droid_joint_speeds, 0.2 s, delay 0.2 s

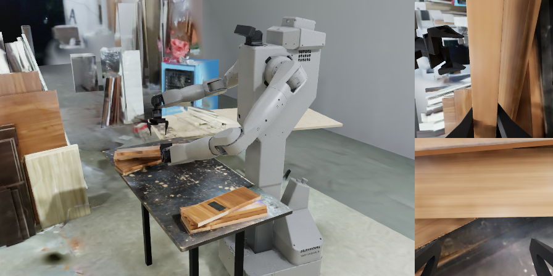R joints -3 -61 10 84 -4 -5 77, 505 -474 142, 10 52 -85, 98 -20 -1, 89. L joints 52 18 -90 -68 -49 -36 -18, 522 -228 123, -11 -97 -21, 2 20 -98, 17. Camera 965 1701 912, -32 -88 -34, -94 34 0

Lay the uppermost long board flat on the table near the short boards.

[0.00, 0.00, 0.00, 0.00, 0.00, 0.00, 0.00, 0.01, -0.06, 0.36, 0.00, -0.40, 0.06, 0.19, 0.15, 0.99]
